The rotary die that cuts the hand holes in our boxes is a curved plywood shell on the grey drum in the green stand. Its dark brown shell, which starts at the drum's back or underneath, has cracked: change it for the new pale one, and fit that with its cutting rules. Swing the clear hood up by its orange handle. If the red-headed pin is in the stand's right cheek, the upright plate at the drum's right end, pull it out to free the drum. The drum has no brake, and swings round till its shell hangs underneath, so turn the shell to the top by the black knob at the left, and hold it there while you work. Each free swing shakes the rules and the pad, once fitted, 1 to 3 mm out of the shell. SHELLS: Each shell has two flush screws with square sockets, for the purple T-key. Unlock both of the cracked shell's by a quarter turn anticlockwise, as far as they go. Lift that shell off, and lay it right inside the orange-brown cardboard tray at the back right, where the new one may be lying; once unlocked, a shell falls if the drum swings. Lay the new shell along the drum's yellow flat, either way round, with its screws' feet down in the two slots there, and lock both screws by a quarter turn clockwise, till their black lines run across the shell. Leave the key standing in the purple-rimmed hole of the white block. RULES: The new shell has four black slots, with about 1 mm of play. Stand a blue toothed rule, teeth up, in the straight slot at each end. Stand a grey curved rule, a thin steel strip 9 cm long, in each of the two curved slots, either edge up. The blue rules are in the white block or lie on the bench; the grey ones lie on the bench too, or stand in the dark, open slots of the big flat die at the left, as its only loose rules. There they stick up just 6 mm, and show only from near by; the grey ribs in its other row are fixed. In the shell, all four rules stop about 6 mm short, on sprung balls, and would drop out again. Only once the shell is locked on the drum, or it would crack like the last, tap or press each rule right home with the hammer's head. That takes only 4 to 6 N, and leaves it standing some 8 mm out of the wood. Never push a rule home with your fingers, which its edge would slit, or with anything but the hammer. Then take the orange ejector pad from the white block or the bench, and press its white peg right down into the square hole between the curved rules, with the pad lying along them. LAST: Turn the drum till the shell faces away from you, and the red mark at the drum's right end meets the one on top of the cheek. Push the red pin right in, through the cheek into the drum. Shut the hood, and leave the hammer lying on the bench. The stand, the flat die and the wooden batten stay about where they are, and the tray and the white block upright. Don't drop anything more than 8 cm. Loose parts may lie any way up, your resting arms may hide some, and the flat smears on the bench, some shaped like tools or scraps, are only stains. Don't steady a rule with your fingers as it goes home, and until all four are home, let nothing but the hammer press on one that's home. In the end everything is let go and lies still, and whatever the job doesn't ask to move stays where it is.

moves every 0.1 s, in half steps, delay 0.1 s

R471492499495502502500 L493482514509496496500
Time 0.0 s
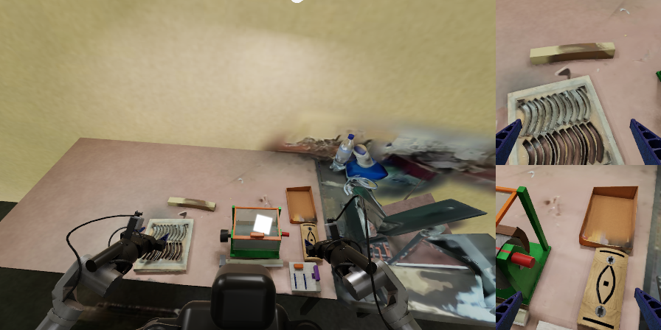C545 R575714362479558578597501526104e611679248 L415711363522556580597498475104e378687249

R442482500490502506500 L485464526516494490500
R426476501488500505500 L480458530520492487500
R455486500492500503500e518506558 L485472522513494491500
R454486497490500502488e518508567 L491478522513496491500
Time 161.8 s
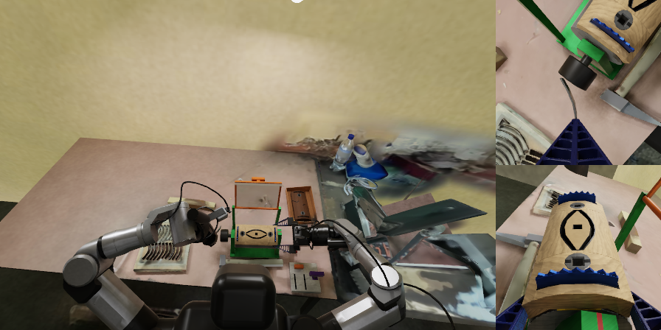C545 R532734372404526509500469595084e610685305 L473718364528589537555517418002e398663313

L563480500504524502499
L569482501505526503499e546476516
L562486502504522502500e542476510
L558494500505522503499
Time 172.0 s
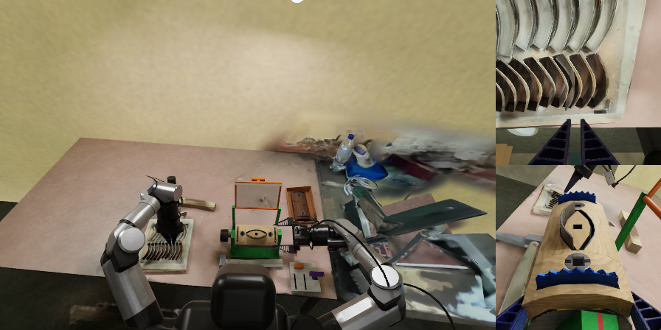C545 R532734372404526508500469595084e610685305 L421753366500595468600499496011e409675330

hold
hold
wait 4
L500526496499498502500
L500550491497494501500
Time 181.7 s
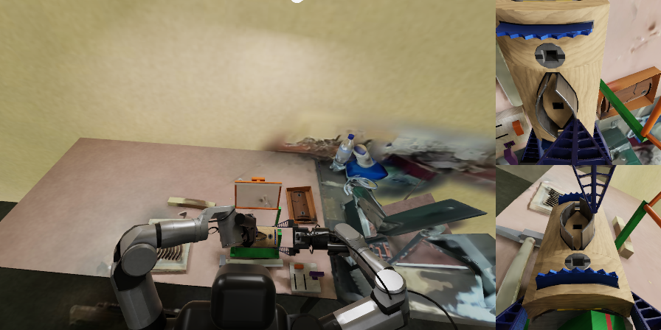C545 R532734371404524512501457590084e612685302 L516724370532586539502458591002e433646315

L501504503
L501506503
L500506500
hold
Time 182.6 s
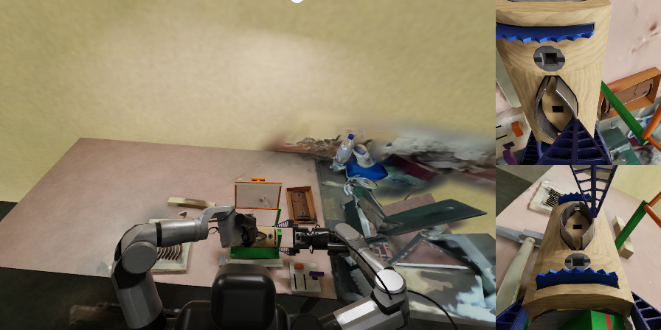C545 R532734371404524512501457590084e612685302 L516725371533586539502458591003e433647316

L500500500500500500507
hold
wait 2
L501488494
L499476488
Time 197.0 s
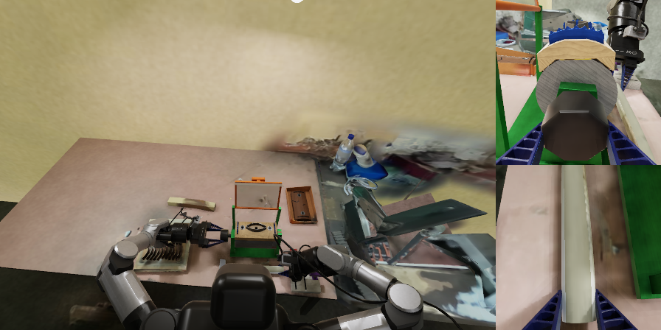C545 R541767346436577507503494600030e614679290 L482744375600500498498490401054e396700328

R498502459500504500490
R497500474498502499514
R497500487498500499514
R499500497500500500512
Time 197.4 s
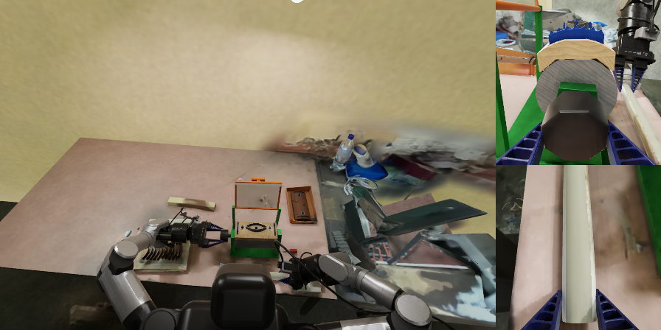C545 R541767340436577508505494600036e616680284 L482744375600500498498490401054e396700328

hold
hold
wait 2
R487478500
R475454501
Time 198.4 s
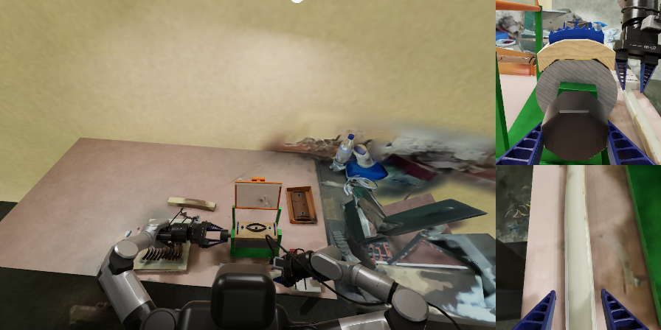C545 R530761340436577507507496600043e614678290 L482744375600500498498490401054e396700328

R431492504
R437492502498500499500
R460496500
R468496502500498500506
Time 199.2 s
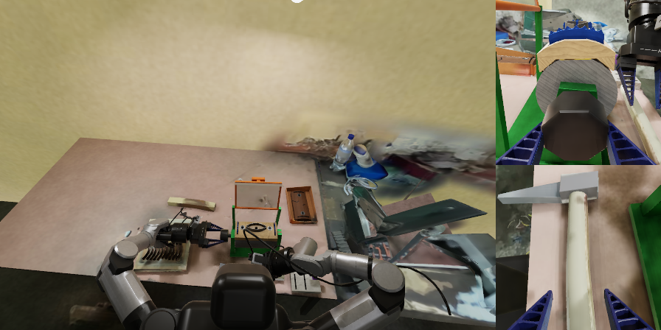C545 R511759341436576506508499600049e605674306 L482744375600500498498490401054e396700328

R485498504
R487498503
R487498503
R488498501498500499500
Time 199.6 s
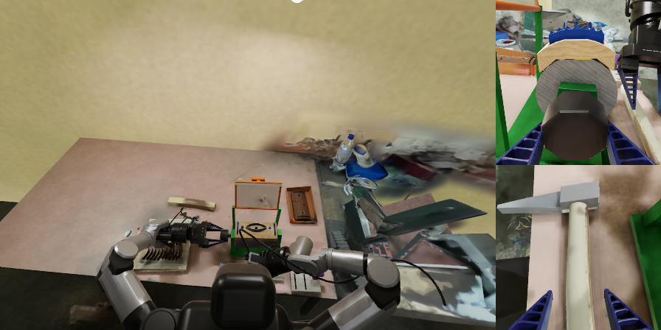C545 R508758342436576506508499600049e603673309 L482744375600500498498490401054e396700328

R490500502
R489498504
R494498504
R496498503
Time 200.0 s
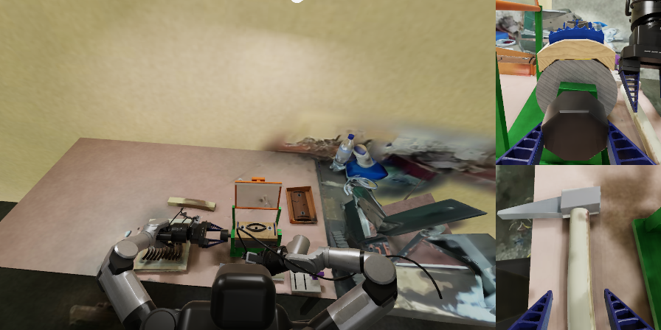C545 R506758342436577505508500600049e601672311 L482744375600500498498490401054e396700328

hold
hold
R495528502
R490552502500498500500
R496542498
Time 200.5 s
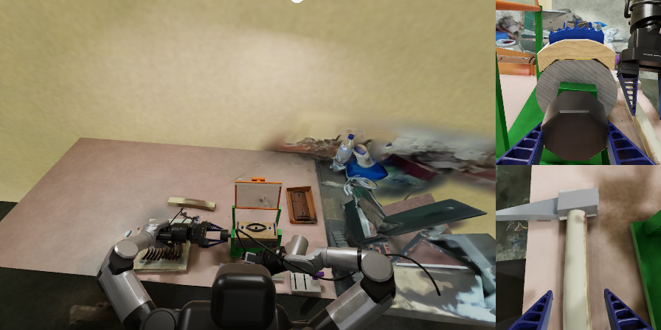C545 R504761342436576506507499600049e600673313 L482744375600500498498490401054e396700328

R496532500
R492534503
R496524498
R500508500
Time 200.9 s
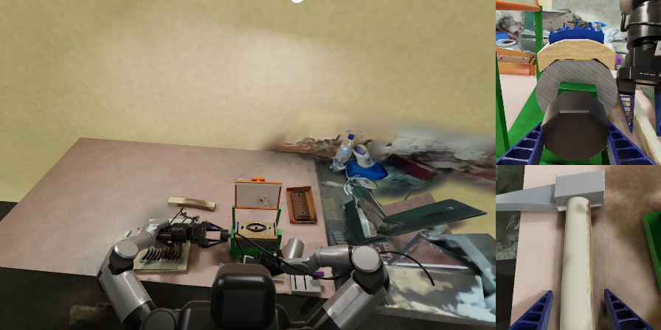C545 R503768342436577505507500600049e597674318 L482744375600500498498490401054e396700328

R500502500500500500463
R500500500500500500463
R500502500500500500476
R500502500500500500485
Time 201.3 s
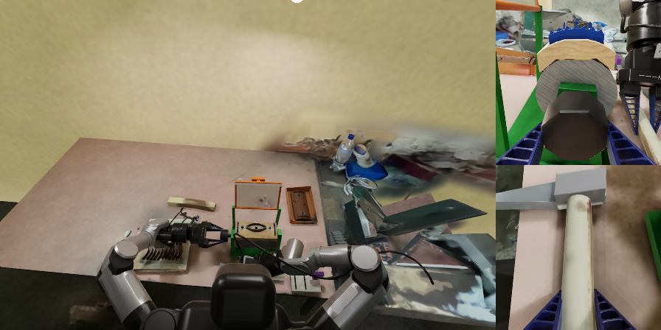C545 R503769342436577505507499600029e597674318 L482744375600500498498490401054e396700328

R500500500500500500485
R501502498500500500485
R500484500
R503466499
R498452504
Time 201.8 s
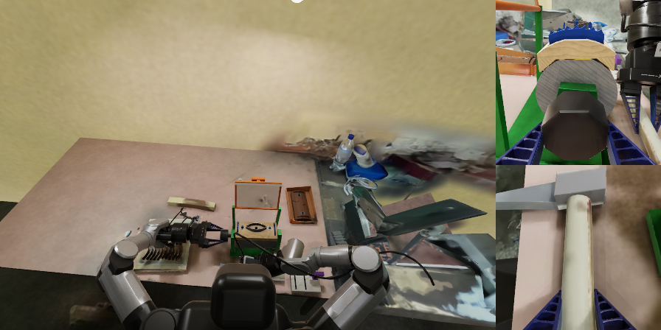C545 R504767342436577504507500600029e597674317 L482744375600500498498490401054e396700328

R496452503
R496470503
R498488504
hold
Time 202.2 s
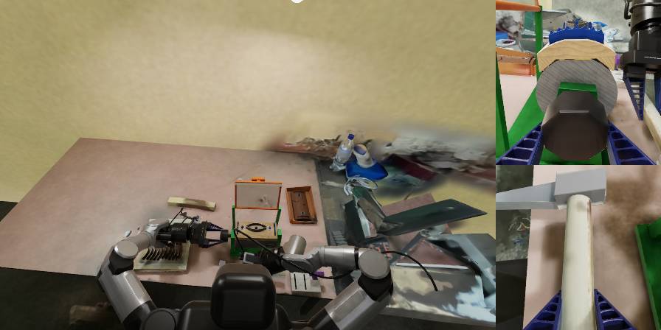C545 R503761342436577505507500600029e599672314 L482744375600500498498490401054e396700328

hold
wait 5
R498460504493512505490
R498420508484526510490
R496398518485530513490
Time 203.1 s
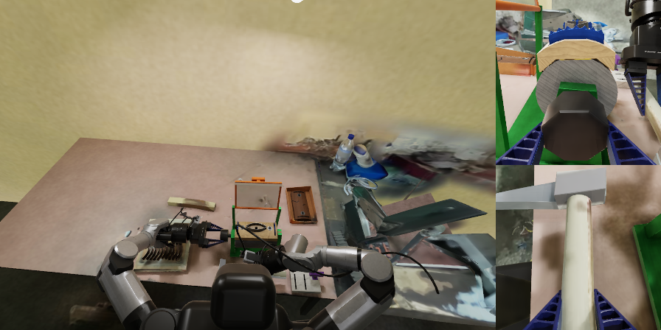C545 R503755342435575505513505599029e600672311 L482744375600500498498490401054e396700328

R498398517485530513490
R499404515482528513490
R498410513481526515490
R498418513479526516490
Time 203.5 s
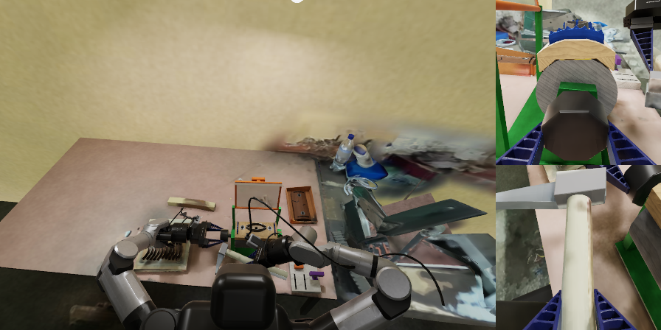C545 R503736345429570509533521592029e604669303 L482744375600500498498490401054e396700328

R499422511479526516490
R502432510477524515490
R500438509477522515490
R500446509476522517490
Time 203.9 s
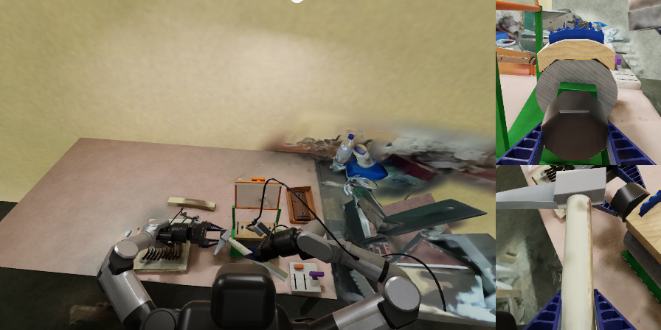C545 R503721346424564511545540580029e606668299 L482744375600500498498490401054e396700328

R500450509476522517490
R502456510473522518490
R500458509473520518490
R500466509471518517490
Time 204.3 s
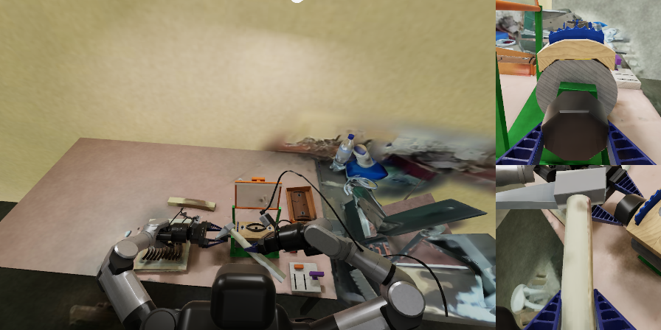C545 R503711347418556512550560563029e608669297 L482744375600500498498490401054e396700328

R499470511471518517490
R500474513471520517490
R500476513471520517490
R500480513471518519490
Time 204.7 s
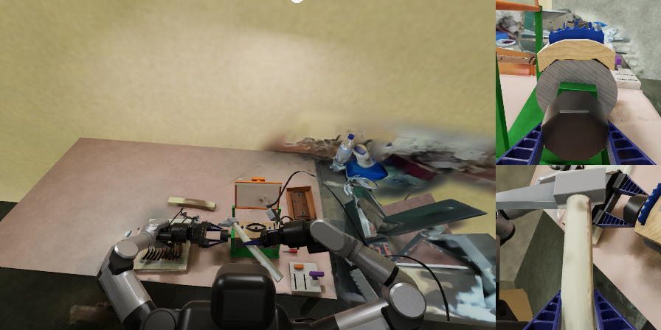C545 R503705349413547512548577542029e608670296 L482744375600500498498490401054e396700328

R500482513471518519490
R501488516471518519490
R499488515471518517490
R500494513470518516490
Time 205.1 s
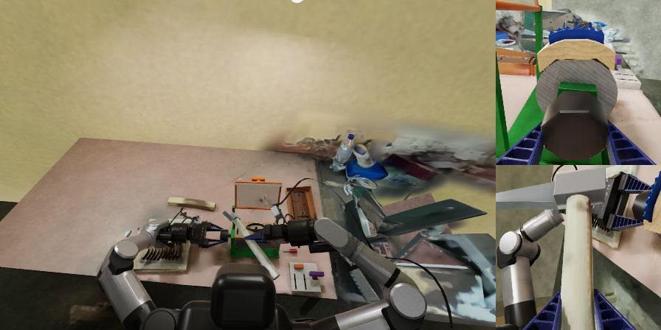C545 R502701352409538515540590518029e609672295 L482744375600500498498490401054e396700328

R497496510471516519490
R500502509469514518490
R500504509469514518490
R499508511469514518490
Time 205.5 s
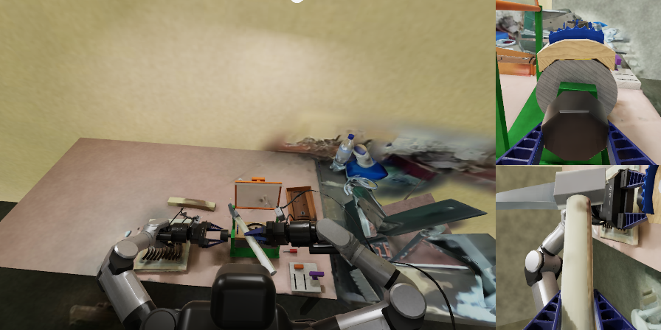C545 R502700354406529518529596494029e610673294 L482744375600500498498490401054e396700328

R498512508469514518490
R498516504481508511490
R499516497494502504490
R499514497
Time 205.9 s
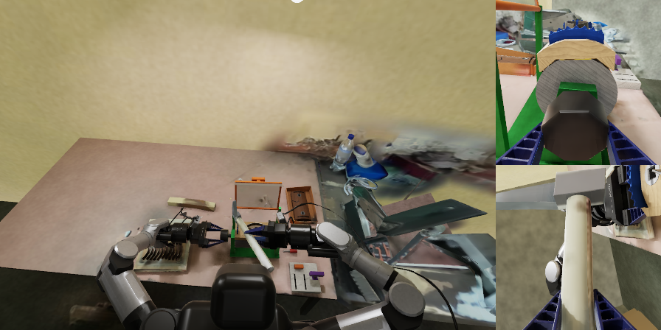C545 R502702355405523521518596477029e611675294 L482744375600500498498490401054e396700328

R499512497
R499512497
R499512497
R499510497
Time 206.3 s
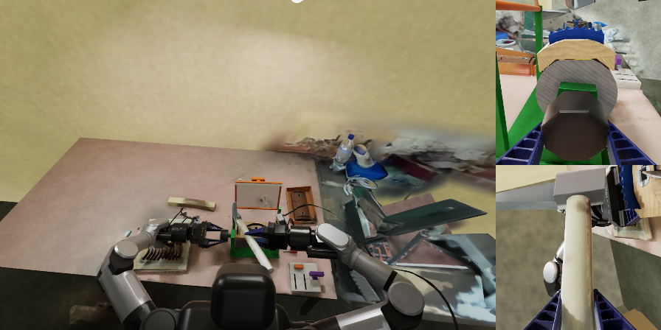C545 R502704355405523521518596477029e611675294 L482744375600500498498490401054e396700328

R499506497
R499502497
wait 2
R495516497
R493528496
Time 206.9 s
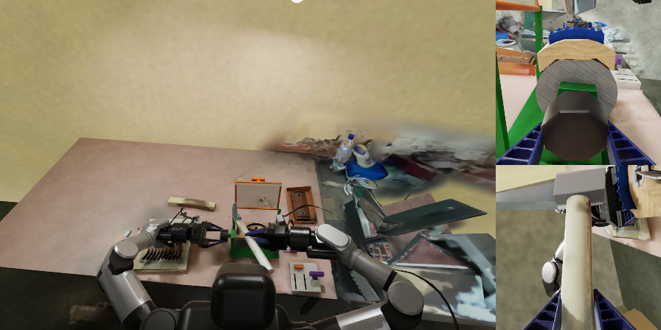C545 R502705355405523521518596477029e611676295 L482744375600500498498490401054e396700328

R491530496
R495516497
R497516496
R500516496
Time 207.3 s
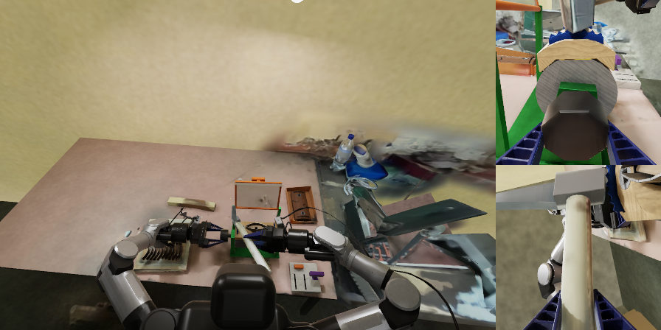C545 R501709355405523521518596477029e611676296 L482744375600500498498490401054e396700328

R498518495
R497516496
R499518497
R501520498
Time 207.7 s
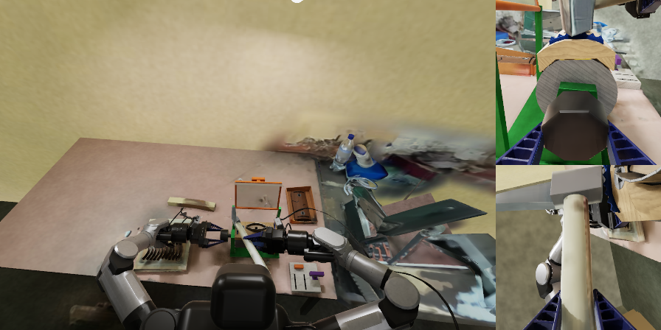C545 R501711355405522521517596478029e611677296 L482744375600500498498490401054e396700328

R502522496
R500518496
R501516498
R501512498
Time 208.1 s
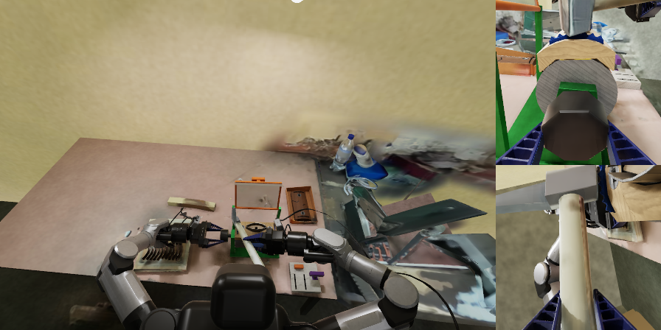C545 R501712354405522521517596478029e611677297 L482744375600500498498490401054e396700328

R501512498
R503512499
R502512501
R502512501
R503512499
R503512499
R503512499
R503512499
R503512499
R500510500
R500508500
R502508501
R502508501
R503508499
R503508499
R502508501
R500508500
R500508500
R502508501
R502470501
R503430499
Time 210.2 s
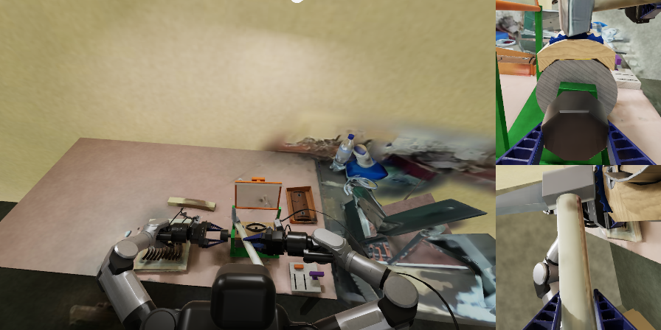C545 R501713354405523521518596477030e611677296 L482744375600500498498490401054e396700328

R530438495
R556468490
R572492491
R543492495
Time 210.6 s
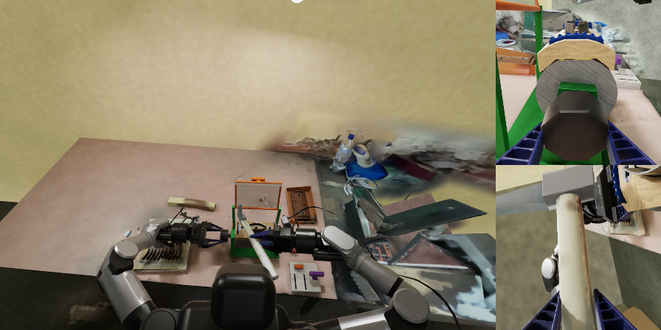C545 R509705353405523520518595476030e613676289 L482744375600500498498490401054e396700328

R543494495
R556496490
R565496494
R547496494
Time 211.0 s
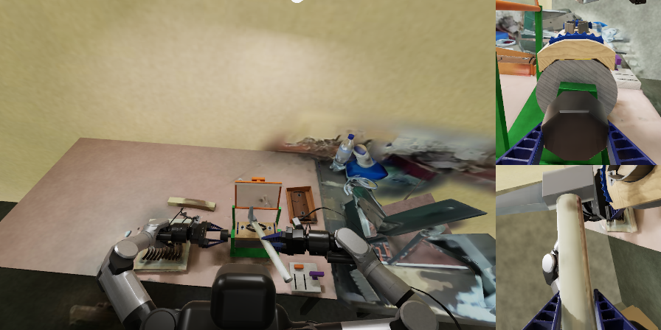C545 R519704351405523520518595477030e615678283 L482744375600500498498490401054e396700328

R520512496
R504526497
R498528495
R497514496
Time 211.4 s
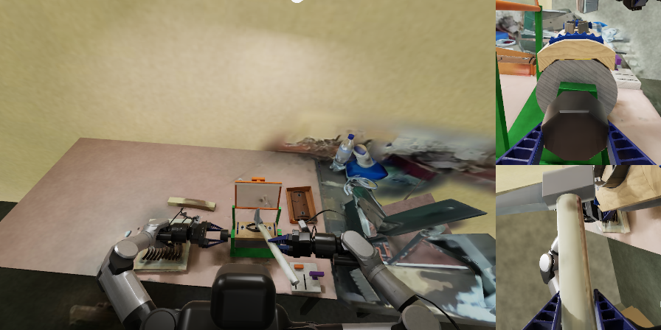C545 R524708350405523521518596477030e616679280 L482744375600500498498490401054e396700328

R497510496
R496510498
R497512496
R497512496
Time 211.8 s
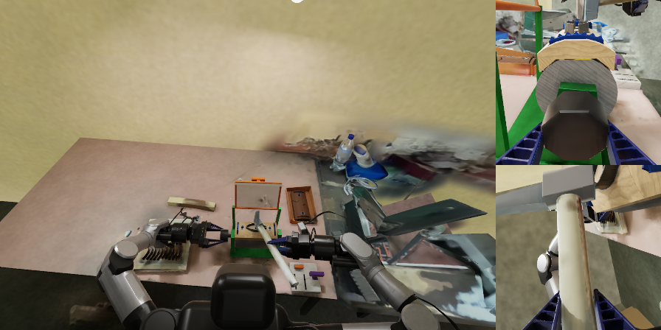C545 R524711350405523521518596477030e616679280 L482744375600500498498490401054e396700328

R497510496
R497510496
R497512496
R497514496
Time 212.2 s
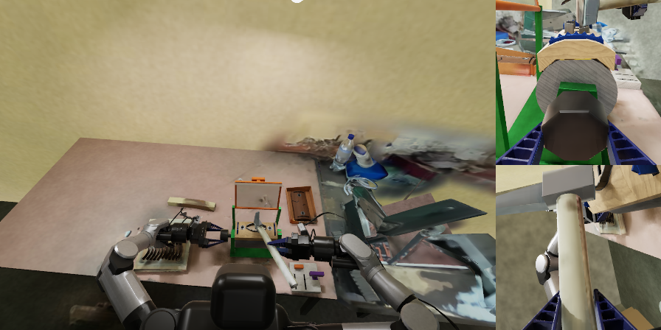C545 R524712350405522521517596478030e616680280 L482744375600500498498490401054e396700328

R499512497
R499510497
R501508498
R501508498
R501508498
R501508498
R501508498
R501506498
R501506498
R501506498
R501506498
R501506498
R500506500
R500506500
R500504500
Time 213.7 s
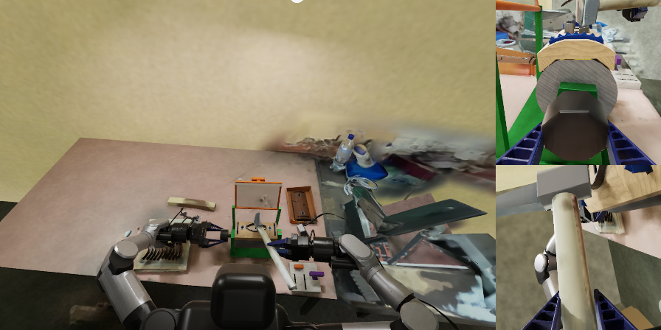C545 R524713350405522521518596477031e616680281 L482744375600500498498490401054e396700328

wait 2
R497468501
R492432503
R493438532
R495464555506498501490
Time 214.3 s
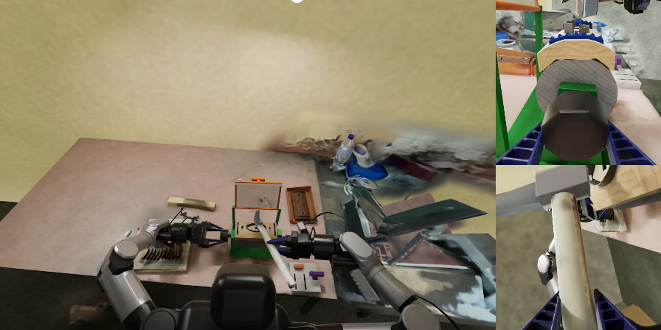C545 R523708351405524520519595474031e616679281 L482744375600500498498490401054e396700328

R497484559
R498500530
R499516506
R497520496
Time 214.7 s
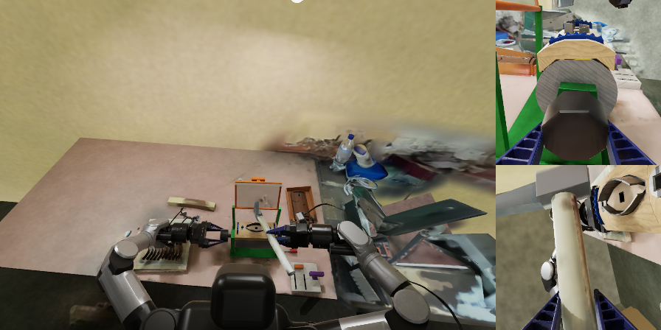C545 R523708359405524520519595476030e614678289 L482744375600500498498490401054e396700328

R495504497
R496500498
R496500500
R496502500
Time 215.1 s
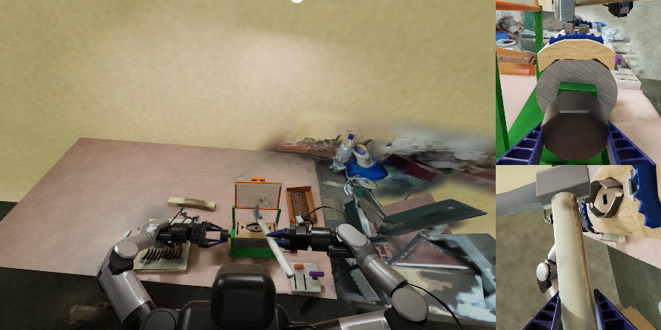C545 R523712358405524521519595476030e614678289 L482744375600500498498490401054e396700328

R496502498
R497504496
R496502498
R495504497
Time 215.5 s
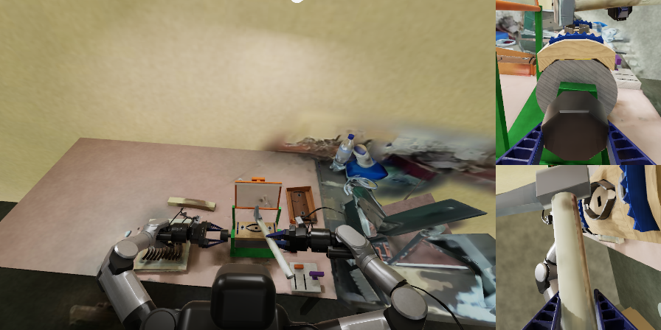C545 R523714358405524521519595476030e614678289 L482744375600500498498490401054e396700328

R495504497
R496502498
hold
hold
